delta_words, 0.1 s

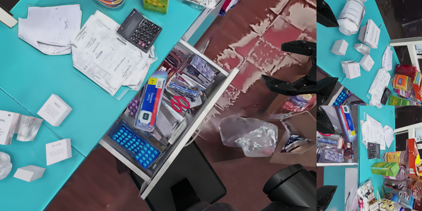R 310 550 200, -67 58 46, 58 2 81, 103. L -396 554 -234, -10 57 81, 99 0 12, 103. Camera 753, 1 99 13, 100 -1 0

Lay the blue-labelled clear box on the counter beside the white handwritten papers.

L right 51 down 19 away 39 tipnear 1 cw 3
